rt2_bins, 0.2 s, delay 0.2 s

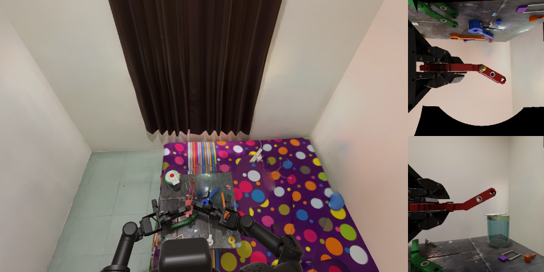R 440 -12 152, 38 93 0, 0 0 -100, 24. L 417 12 151, 39 -92 3, -2 2 100, 16. Camera -40 -46 1335, 65 -2 -76, 0 -100 2

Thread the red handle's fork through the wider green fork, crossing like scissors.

0 121 111 128 128 128 128 196 128 128 128 128 128 128 255
